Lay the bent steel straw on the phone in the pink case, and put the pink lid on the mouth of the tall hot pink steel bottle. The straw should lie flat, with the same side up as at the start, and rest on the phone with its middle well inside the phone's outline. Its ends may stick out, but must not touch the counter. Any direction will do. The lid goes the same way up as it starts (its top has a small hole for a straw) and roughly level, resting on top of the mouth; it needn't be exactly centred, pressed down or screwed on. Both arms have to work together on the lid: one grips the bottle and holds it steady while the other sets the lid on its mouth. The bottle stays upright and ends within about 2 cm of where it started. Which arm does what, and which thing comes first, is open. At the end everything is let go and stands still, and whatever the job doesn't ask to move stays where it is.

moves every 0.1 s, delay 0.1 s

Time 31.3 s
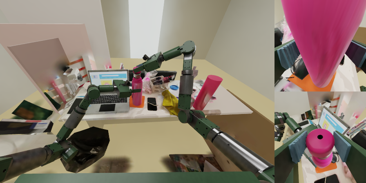C538 R501560386418550528533500594049e565595324 L505594387587525542543500410074e403630306 E500538

hold
hold
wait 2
R500501502
R501502504
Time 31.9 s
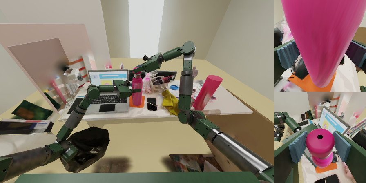C538 R501560386418550528533500594049e565596324 L505594387587525542543500410074e403630306 E500538

R502502504
R501503502
R500504501
R500504500
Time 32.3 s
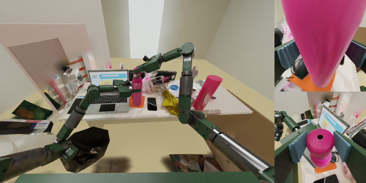C538 R501562387418550528533500594049e565597324 L505594387587525542543500410074e403630306 E500538

R500504500
R500504500e506503501
R500504500e507504501
R501504501
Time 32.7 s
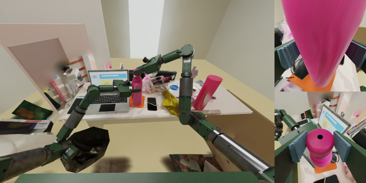C538 R501564387418550528533500594049e566598323 L505594387587525542543500410074e403630306 E500538

R500504500
R500504500
R500504500
R500505500
